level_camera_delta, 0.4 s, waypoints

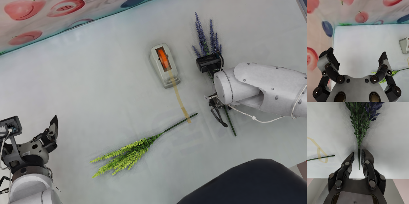R 196 1148 201, 0 100 0, 95 0 31, 21. L -291 943 106, -27 59 76, 94 -1 34, 121. Camera 1160, 0 99 17, 100 0 0

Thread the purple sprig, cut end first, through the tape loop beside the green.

R501499501500500501479
